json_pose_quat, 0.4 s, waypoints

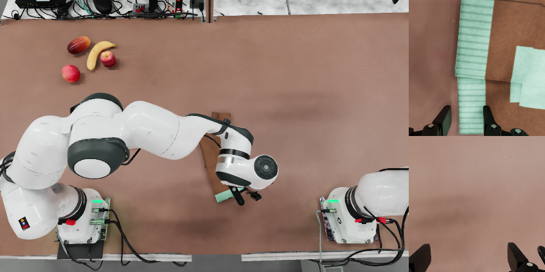R 524 -573 497, -7 -1 -100, -8 -100 2, 90. L 68 -134 15, 1 1 -100, 89 46 1, 40. Camera -94 19 1036, 36 2 -93, 0 -100 -2
{"right": {"position": [0.524, -0.573, 0.497], "rotation": [0.007, 0.999, -0.042, -0.033], "gripper": 0.090}, "left": {"position": [0.068, -0.134, 0.015], "rotation": [0.000, 0.522, 0.853, 0.006], "gripper": 0.040}}

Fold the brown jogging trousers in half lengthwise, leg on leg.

{"left": {"rotation": [-0.002, 0.517, 0.856, -0.003], "gripper": 0.000}}
